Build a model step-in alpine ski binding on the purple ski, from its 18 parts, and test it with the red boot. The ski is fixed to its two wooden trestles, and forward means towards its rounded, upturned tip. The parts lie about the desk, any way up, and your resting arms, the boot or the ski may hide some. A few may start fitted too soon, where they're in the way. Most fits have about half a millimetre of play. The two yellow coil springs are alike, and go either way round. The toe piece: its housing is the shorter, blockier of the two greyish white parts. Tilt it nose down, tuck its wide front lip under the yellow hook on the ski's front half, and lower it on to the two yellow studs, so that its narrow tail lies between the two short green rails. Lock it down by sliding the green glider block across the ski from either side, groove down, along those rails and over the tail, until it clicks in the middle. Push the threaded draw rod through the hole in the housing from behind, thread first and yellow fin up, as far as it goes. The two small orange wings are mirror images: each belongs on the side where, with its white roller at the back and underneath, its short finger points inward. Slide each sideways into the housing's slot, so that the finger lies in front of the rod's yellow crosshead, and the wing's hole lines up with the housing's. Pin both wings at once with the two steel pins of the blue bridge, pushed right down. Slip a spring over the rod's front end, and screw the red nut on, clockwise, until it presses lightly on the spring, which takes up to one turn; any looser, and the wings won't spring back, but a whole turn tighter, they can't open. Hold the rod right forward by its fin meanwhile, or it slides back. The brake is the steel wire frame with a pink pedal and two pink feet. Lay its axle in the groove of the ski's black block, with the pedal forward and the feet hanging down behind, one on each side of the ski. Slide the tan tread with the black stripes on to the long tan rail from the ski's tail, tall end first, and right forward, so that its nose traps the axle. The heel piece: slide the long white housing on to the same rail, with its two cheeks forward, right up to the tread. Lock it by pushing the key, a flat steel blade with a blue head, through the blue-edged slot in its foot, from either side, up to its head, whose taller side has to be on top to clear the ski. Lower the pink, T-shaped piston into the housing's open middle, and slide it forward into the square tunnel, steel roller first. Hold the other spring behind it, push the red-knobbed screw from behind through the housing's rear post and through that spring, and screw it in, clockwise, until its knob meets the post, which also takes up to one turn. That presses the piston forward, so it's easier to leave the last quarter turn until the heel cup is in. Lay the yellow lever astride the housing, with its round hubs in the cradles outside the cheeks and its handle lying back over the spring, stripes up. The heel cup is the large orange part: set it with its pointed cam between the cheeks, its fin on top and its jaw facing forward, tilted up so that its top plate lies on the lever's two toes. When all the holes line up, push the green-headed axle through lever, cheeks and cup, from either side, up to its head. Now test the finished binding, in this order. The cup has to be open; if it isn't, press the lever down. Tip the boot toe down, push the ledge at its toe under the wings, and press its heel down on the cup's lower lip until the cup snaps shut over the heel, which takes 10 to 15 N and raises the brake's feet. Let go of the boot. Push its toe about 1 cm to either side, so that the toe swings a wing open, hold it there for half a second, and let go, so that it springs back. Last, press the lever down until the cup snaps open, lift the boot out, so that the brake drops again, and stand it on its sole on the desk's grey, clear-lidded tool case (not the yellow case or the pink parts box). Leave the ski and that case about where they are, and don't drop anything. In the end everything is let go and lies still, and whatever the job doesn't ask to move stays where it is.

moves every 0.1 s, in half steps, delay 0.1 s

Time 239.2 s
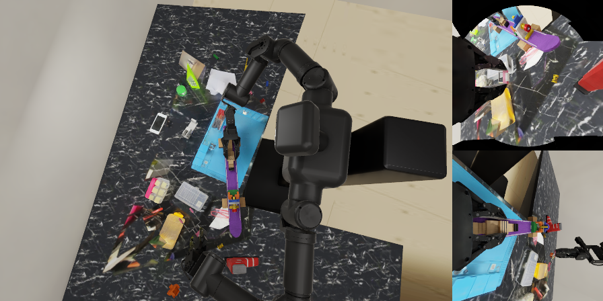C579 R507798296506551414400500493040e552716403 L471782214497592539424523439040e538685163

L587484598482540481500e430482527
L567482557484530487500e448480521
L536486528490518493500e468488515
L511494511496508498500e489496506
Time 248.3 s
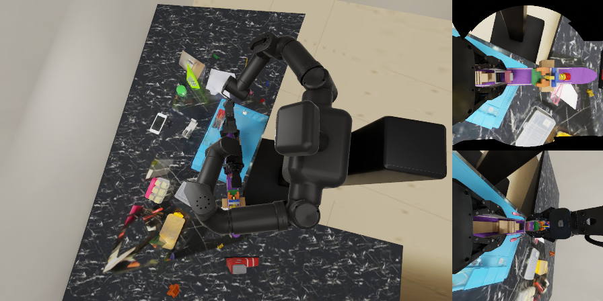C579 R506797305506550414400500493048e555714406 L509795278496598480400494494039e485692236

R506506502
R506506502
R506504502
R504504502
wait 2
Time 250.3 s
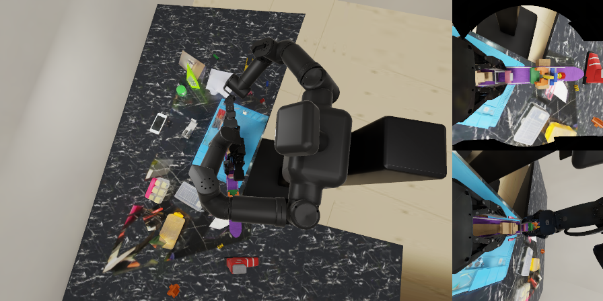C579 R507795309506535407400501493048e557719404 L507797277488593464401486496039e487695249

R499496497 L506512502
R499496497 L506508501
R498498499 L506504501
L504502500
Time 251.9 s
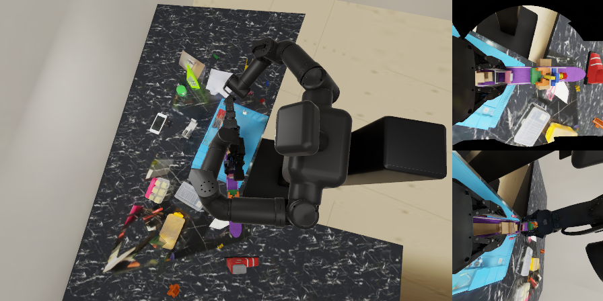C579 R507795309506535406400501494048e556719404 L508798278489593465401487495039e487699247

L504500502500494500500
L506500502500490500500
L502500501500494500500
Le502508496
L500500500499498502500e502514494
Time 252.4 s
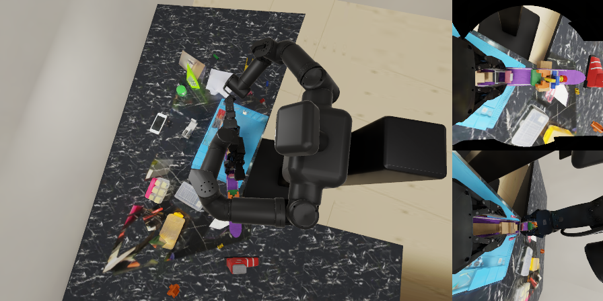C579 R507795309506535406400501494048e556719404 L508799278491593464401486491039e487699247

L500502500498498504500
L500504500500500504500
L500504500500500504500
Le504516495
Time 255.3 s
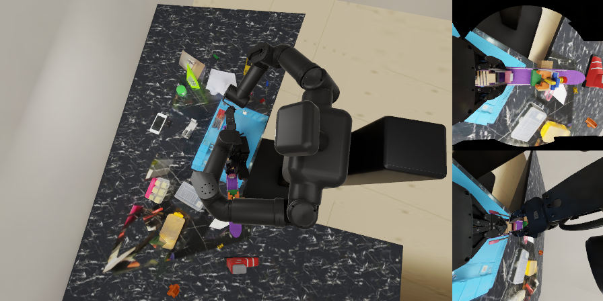C579 R507795293506534406400500494000e553722400 L508799278483591463403478491039e488704246

R504500495
hold
hold
hold
hold
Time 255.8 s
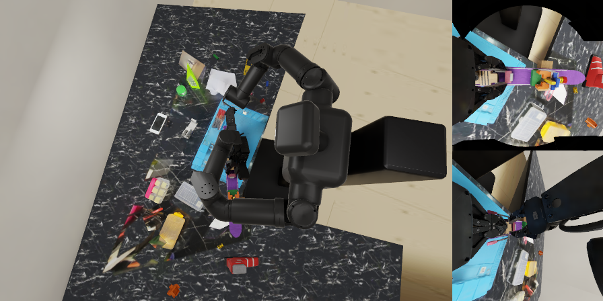C579 R508795292506534406400500493000e553722400 L508799278483591463403478491039e488704246

hold
hold
R500500496 L500500500500500500516
R499500491 L499500497500500500516
R501498492 L498500499500500500512
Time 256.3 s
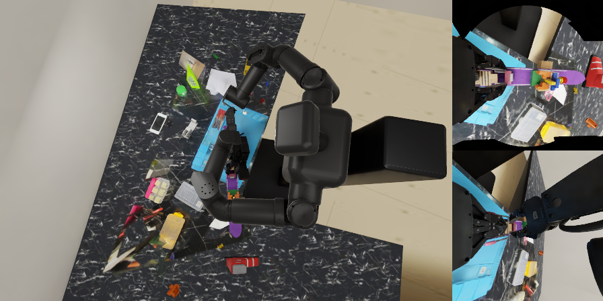C579 R507795292506535406400500494000e552722400 L509799278483591463403479491049e488704246

R502498496 L496498500502500501505
R502498496 L497498503
R502498496 L497498503
R502498496 L498498506
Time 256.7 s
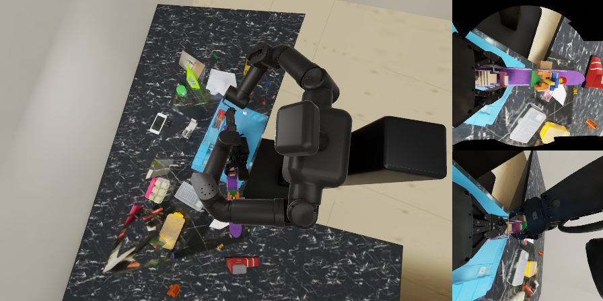C579 R507795292506535406400500493000e552722400 L509800277484591463403479490054e488704245

R502498496 L498498506
R502498496 L496498505
R502498496 L496498505
R502498496 L498498506
R502498496 L498498506
R502498496 L496498505
R502498496 L496498505
R502498496 L496498505
R502498496 L496498505
R502498496 L496498505
R502498496 L497498503
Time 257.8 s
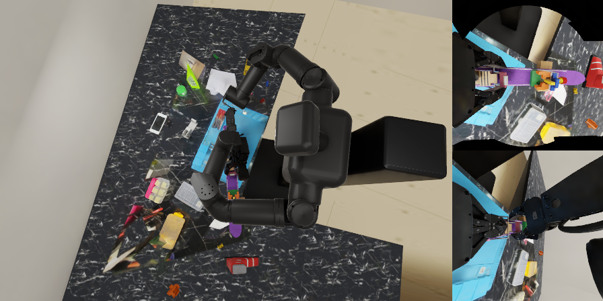C579 R507795292506535406400500493000e552722400 L509799278484592463403479490054e488704245

R502498496
R502498496
R502498496
R500480522500500500540 L499466497
R495460548502502501540 L499432493
R468474560509508499540 L489438500504494500500
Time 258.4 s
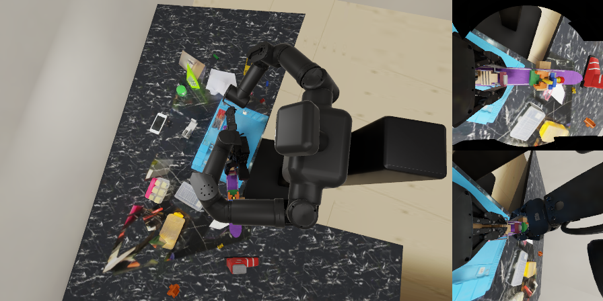C579 R508791296506535407400500493027e553719402 L509793277484592463403479490054e487701243

R449492554514514497521 L481458509510490498500
R446496545516514498510 L481470509510488496500
R444498544517514496500 L479484515514486493500
R440500544517516496500 L476496520517482492500e498496464
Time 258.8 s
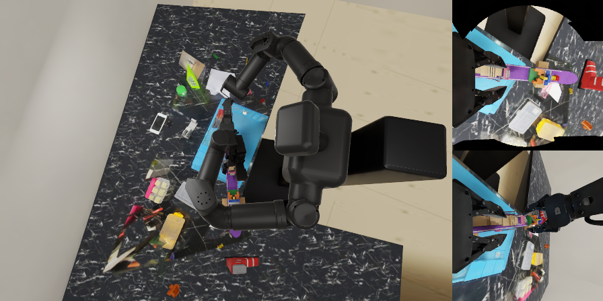C579 R498791306499546411400504503047e555713406 L505787279490595469403483481054e486696238

R441500542516514498500 L474500520516480494500e501502468
R443500541516514498500 L474500520516482494500
R440500544519516497500 L474502521517480492500
R443500543517516496500 L474502520514482493500
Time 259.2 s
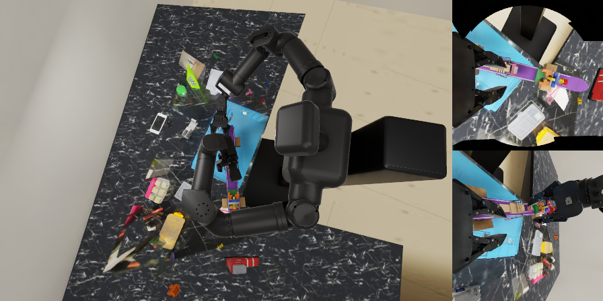C579 R487793315491558419401505515048e553708408 L499787284498598480406491466054e486696231

R442498540516514498500 L474502520516482494500
R440502544519514497500 L476502520517480492500
R442500540516514498500 L475502518515480491500
R440498540516516498500 L474502520517482492500
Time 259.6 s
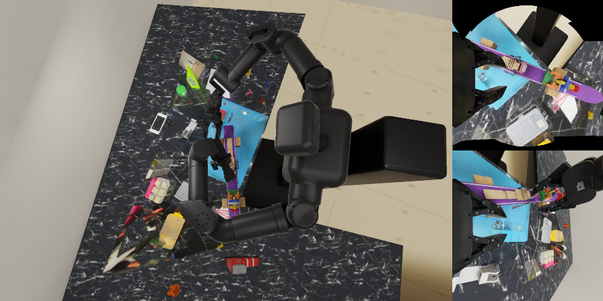C579 R475794324485568428403505525048e550705408 L494787288505600492411501454054e487699225

R441502542517516496500 L474502521517480492500
R442498539516514498500 L477502518516482494500
R442500540516514498500 L475504518516482494500
R439502541517516496500 L474502520517480492500
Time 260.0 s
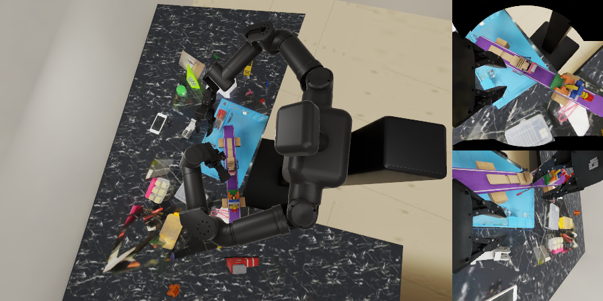C579 R465796333480577439407504536048e545703406 L489787293511599505418511444054e488701221

R442502540516516498500 L474502520515480491500
R442500539516514498500 L474502520515482491500
R441502542519516497500e459482474 L474504521517480492500
R440500540517514496500e457482473 L475502518516480494500
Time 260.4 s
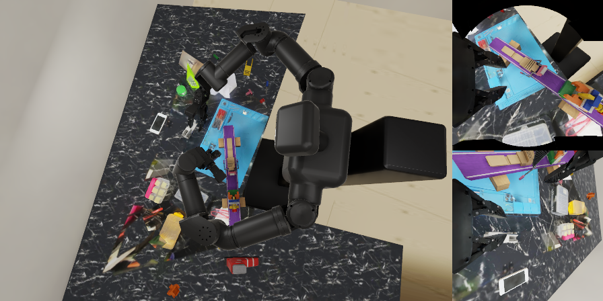C579 R453797341475585453412501548048e539701402 L483787297515597518428523435054e490704218

R466498523510506498500 L472504521518478493500
R489498506 L464502528522474490500
L460504527523472488500
L460504527523472488500
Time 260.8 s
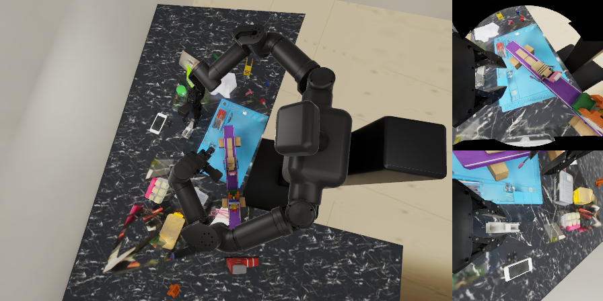C579 R449797344475587457413500550048e535699400 L476787303517592536442538429054e492707214

L460504527523472488500
L460504528523472488500
L460506527522472490500
L460506527524472490500
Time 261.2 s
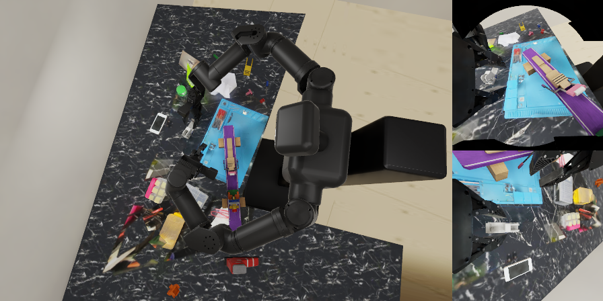C579 R449797344475587457413500550048e535699400 L468787310515583554460555427054e494711212

L461506525524474489500
L461506525523474488500
L460506527523472488500
L463504530523472488500
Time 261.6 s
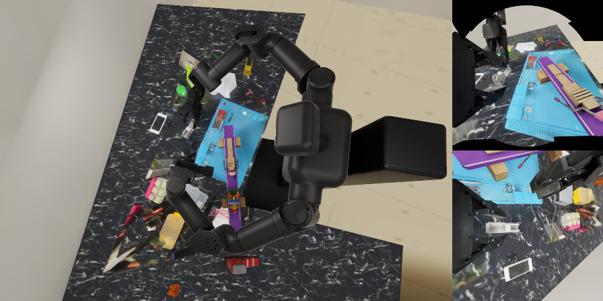C579 R449797344475587457413500550048e535699400 L459786316508570571479570432054e496715212

L468506525520474489500
L474504521517480490500
L480504517515484491500
L487502510509490495500
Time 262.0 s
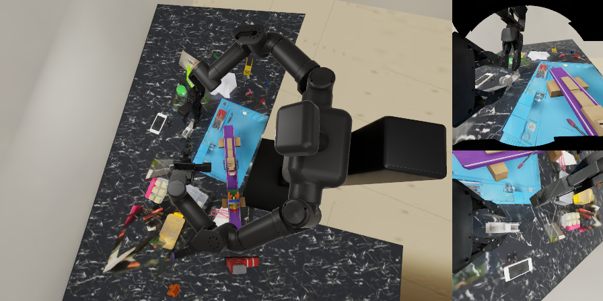C579 R449797344475587457413500550048e535699400 L452787321501560580494580440054e499720212

L492504508506492496500
L489502511508492497500
L489502511508492497500
L491502507506492496500
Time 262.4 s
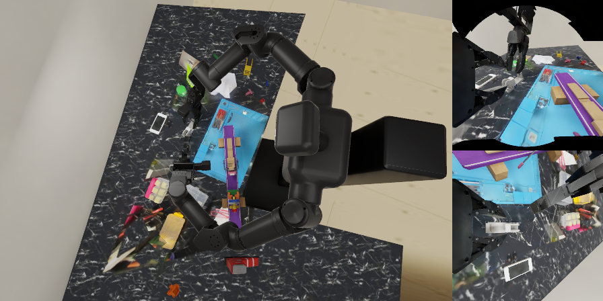C579 R449797344475587457413500550048e535699400 L450787322498556583498583444054e499721213

L493502506506494496500
L493502506506494496500
L492502508505494498500
L493502506505494498500
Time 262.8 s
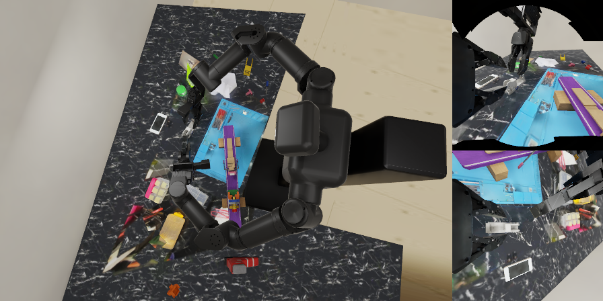C579 R449797344475587457413500550048e535699400 L448787324495553585502585447054e500723214

L498504504
hold
hold
hold
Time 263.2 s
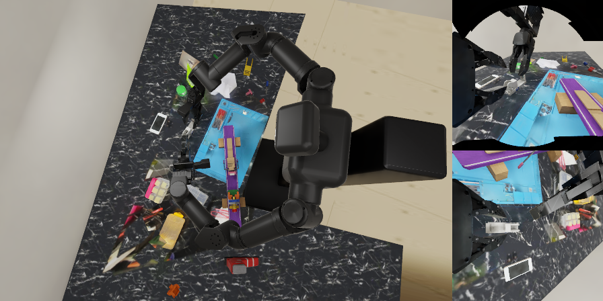C579 R449797344475587457413500550048e535700399 L448787324494552585504586448054e500723214

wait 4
R498520495
R494536489
R500534489
R499526491
R497524492
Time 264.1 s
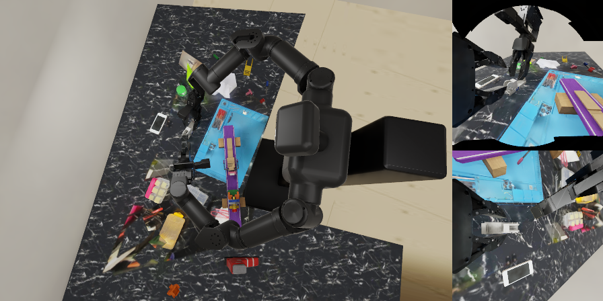C579 R448802343475587457414500550048e533702397 L448787324494552585504586448054e501723214

R498524490
R499520493
R498516495
R499510497
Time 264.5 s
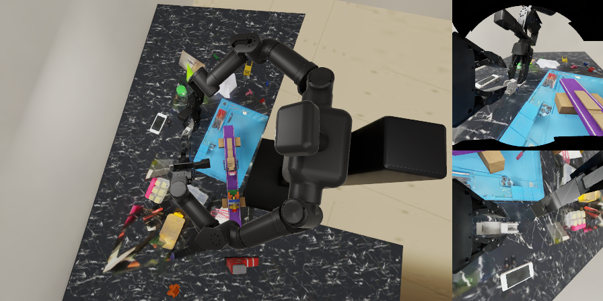C579 R447806341475587457413500550048e532704395 L448787324494552585504586448054e501723214

R500510496
R498510495
R499512493
R499512493
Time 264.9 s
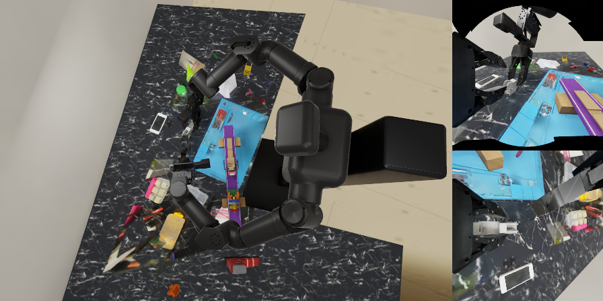C579 R446808340475587457414500550048e532705393 L448787324494552585504586448054e501723214

R500508496
R501504498
hold
hold
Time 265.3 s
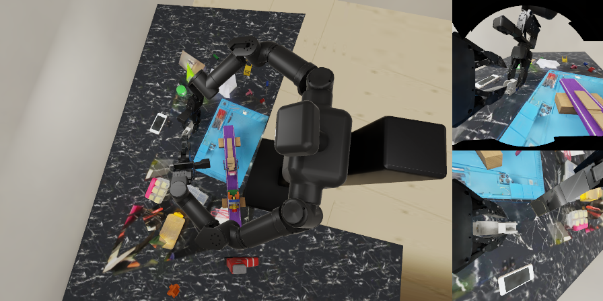C579 R446809340475587457413500550048e531706393 L448787324494552585504586448054e501723214

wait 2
R500500500498500499494
R500500500498500499494
R500500500500500500488
R501500498500500500488
R501498498500500500488
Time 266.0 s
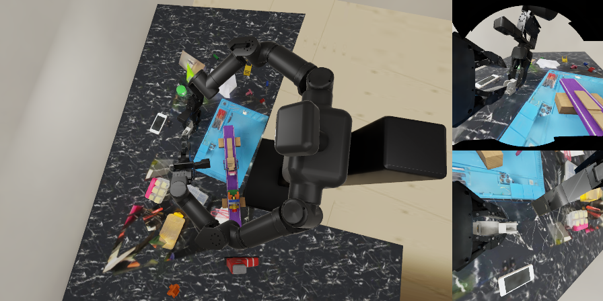C579 R446809340475587457413500550037e531706393 L448787324494552585504586448054e501723214

R501498498500500500488
R501500498500500500488
R500500500500500500488
R500500500500500500488
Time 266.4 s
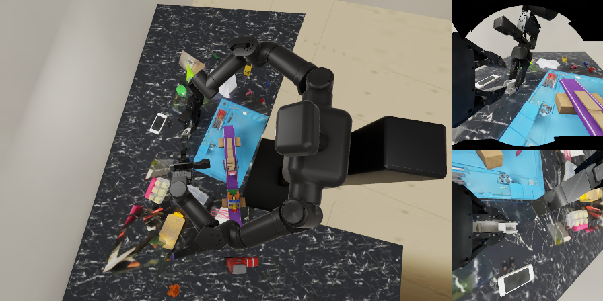C579 R446809340475587457413500550028e531706393 L448787324494552585504586448054e501723214

R500500500500500500494
R500500500500500500494
R500500500500500500494
R500500500500500500504
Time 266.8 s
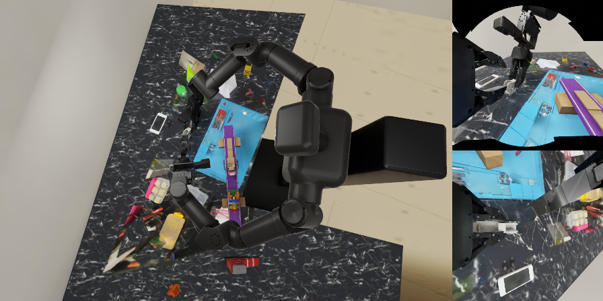C579 R446809340475587457413500550028e532705394 L448787324494552585504586448054e501723214

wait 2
R509462499500498500500
R520426500500494500500
R543412501499486502500
R571422502499478502500
R580450506500476500500
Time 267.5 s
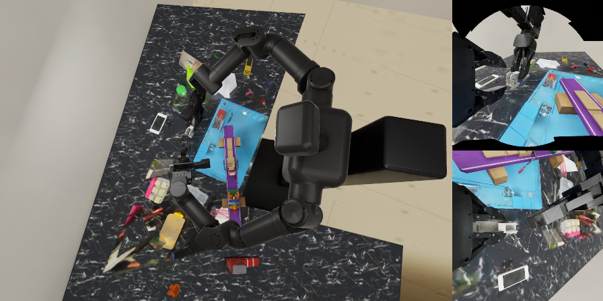C579 R457795339480587454409501541028e537698401 L448787324494552585504586448054e501723214

R572466504501480503500
R567470500501480503500
R541480500500488500500
R540482502500488500500
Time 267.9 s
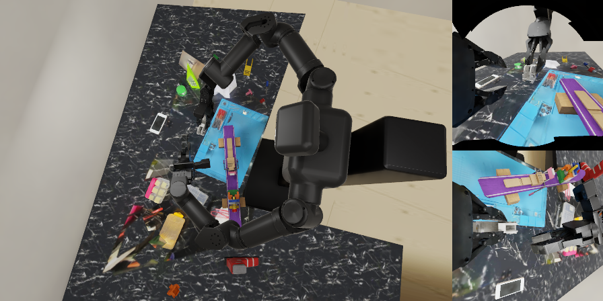C579 R470790340486587453404500529028e546693409 L448787324494552585504586448054e501723214

R558482501499482502500
R571482502499480502500
R545488502500488500500
R544490499500488500500
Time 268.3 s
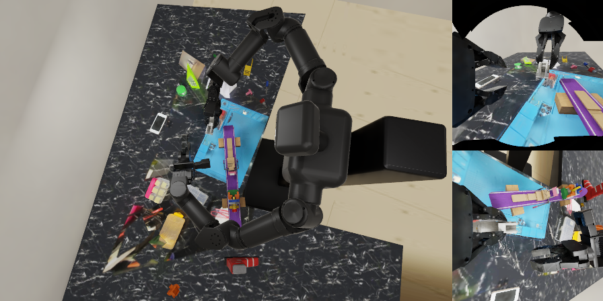C579 R481788340491587451402500518028e553691413 L448787324494552585504586448054e501723214

R559490499499482502500
R574492501500480500500
R545494502500490500500
R539504499500490500500
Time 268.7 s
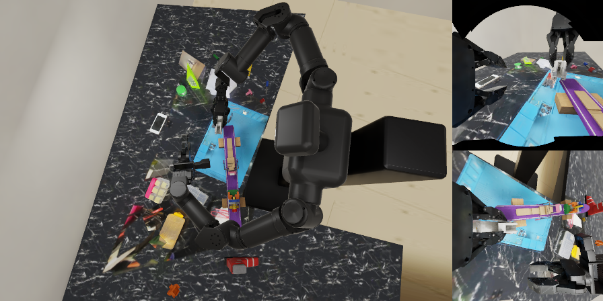C579 R493787340497587451400500506028e559690415 L448787324494552585504586448054e501723214

R544512499499486502500
R549514497498488499500
R542514498501490498500
R533510499501492498500
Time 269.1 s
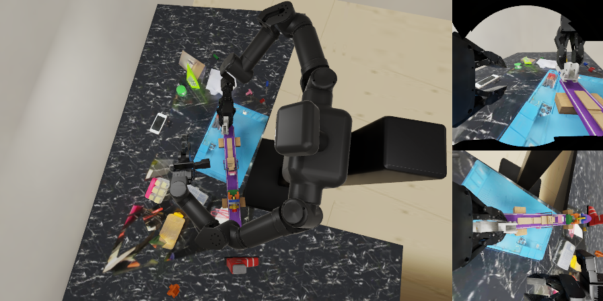C579 R501790340500587451400499497028e562690416 L448787324494552585504586448054e501723214

R519504497
R510508496
R505512493
R505514493
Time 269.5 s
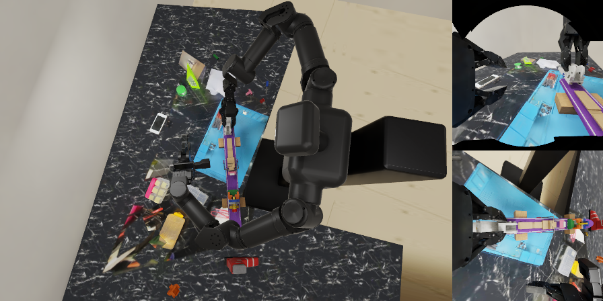C579 R504792340502587451400500496028e563690416 L448787324494552585504586448054e501723214

R502512494499498502500
R502512494
R504512495
R504512495
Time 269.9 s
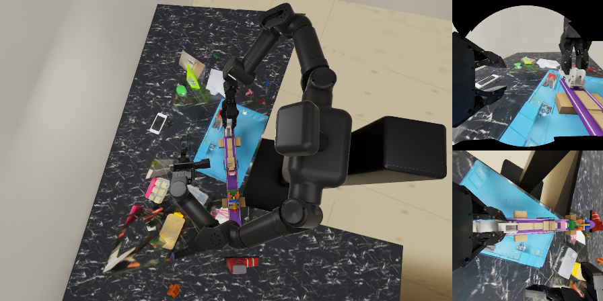C579 R504795339501587451400499495028e562691416 L448787324494552585504586448054e501723214

R502508496
R501504498
hold
hold
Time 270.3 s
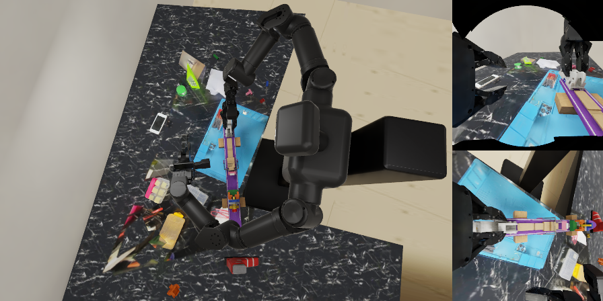C579 R504796339501587451400499495028e562692416 L448787324494552585504586448054e501723214

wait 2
R501500498
R501500498498498499500
R502500496
R502502496
R501502492
R503500488
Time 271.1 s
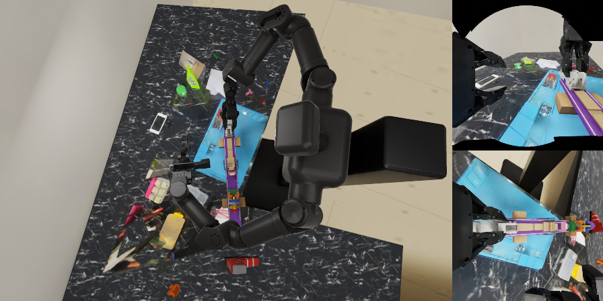C579 R504796338502587450400499494028e561692416 L448787324494552585504586448054e501723214

R503500488
R503500488
R504500486
R504500486
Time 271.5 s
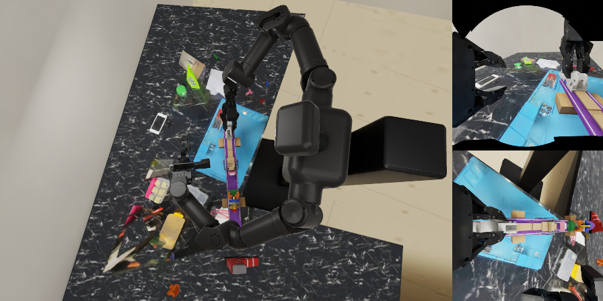C579 R504796336502587451400499494028e560692415 L448787324494552585504586448054e501723214

R503500493
R502500494
R502500494
R502500494
R502500494
R502500494
R502500494
R502500494
R502500494
R502500494
R502500494
R502500494
R502500494
R502500486
R504500476
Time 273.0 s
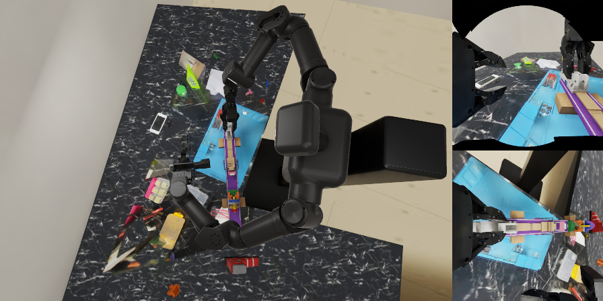C579 R504796335502587451400499494028e559693415 L448787324494552585504586448054e501723214

R505500467
R507498464
R504498471
R504500469
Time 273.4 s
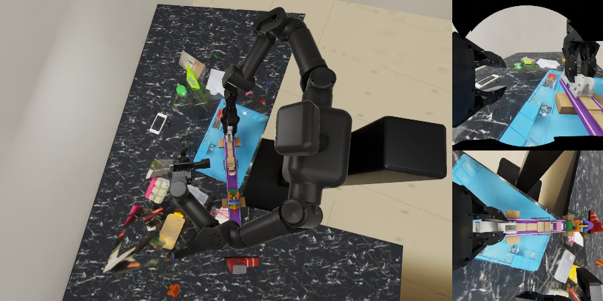C579 R505796329502587451400499494028e556694414 L448787324494552585504586448054e501723214

R504500465
R504498465
R505498463
R505498463
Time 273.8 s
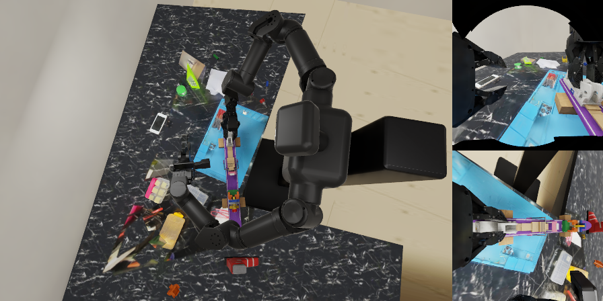C579 R505796323502587451400499494028e552695412 L448787324494552585504586448054e501723214

R505498463
R504498465
R504498465
R503498467
